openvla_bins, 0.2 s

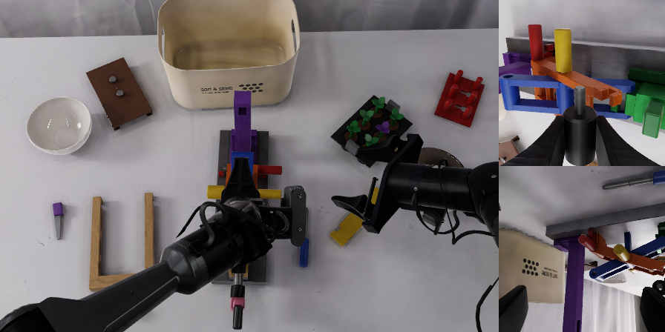R 162 18 908, -67 -8 74, -49 79 -36, 84. L -13 65 914, -1 -7 100, -3 100 7, 21. Camera 968, 0 -45 -89

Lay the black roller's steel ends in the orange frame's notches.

128 128 128 128 128 128 216 129 130 131 128 128 128 0
